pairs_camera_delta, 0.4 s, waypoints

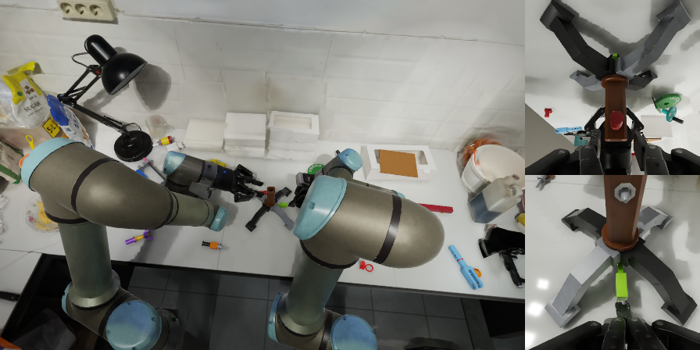R 114 109 1157, -52 50 70, -4 -83 56, 1. L -10 47 1057, 86 26 44, -3 -83 56, 38. Camera 1053, 2 -56 -83

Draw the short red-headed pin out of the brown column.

R: position x=+22 y=-5 z=-8 rotation rx=+0.2 ry=+0.1 rz=-0.1 grip=-1 | L: position x=+0 y=+0 z=+0 rotation rx=-0.1 ry=+0.0 rz=+0.0 grip=+1
